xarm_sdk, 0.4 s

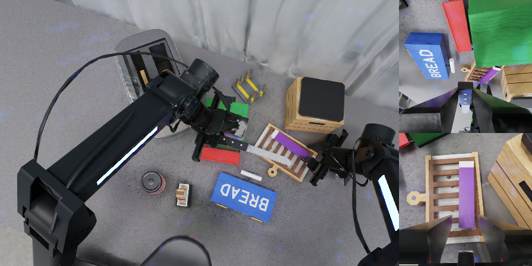R 465 -253 54, 18 46 -87, 92 -38 -1, 40. L 409 -12 167, -6 -60 -80, 100 -7 -3, 20. Camera 245 5 797, 25 7 -97, 27 -96 0
right.set_servo_cartesian([464.6, -252.9, 54.3, -179.1, -29.8, 67.2])
right.set_gripper_position(404)
left.set_servo_cartesian([409.5, -12.1, 167.5, -178.2, 36.7, 87.2])
left.set_gripper_position(202)

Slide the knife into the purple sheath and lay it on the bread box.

right.set_servo_cartesian([465.4, -252.3, 42.4, -179.3, -30.0, 67.2])
right.set_gripper_position(409)
left.set_servo_cartesian([409.5, -12.1, 167.2, -178.2, 36.7, 87.2])
left.set_gripper_position(0)
